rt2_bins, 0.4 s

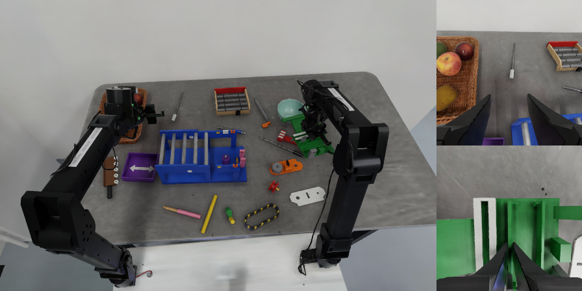R 387 -355 108, 3 -22 -97, -97 -24 3, 5. L 459 228 233, 76 -15 -63, -12 -99 9, 41. Camera -134 23 865, 57 -4 -82, -8 -100 -1

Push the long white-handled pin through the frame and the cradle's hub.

0 133 152 137 128 128 155 255 159 117 109 135 137 120 138
